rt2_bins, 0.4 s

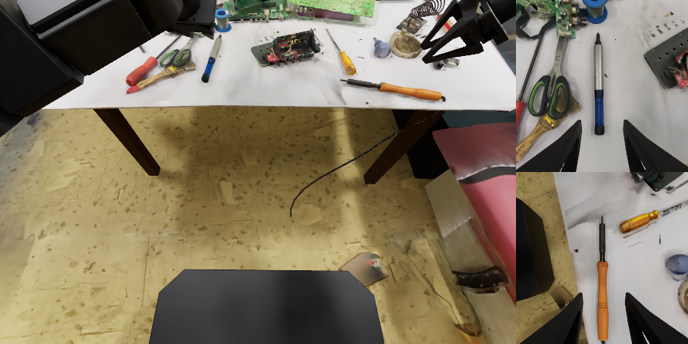R 636 -297 104, 13 52 -85, 97 -25 0, 42. L 694 144 101, 52 -7 -85, -12 -99 0, 41. Base. Camera 215 24 365, 50 0 -87, 1 -100 0

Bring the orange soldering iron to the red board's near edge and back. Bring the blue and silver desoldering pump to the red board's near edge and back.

0 127 126 127 126 128 127 149 127 129 128 128 128 128 147 128 128 128
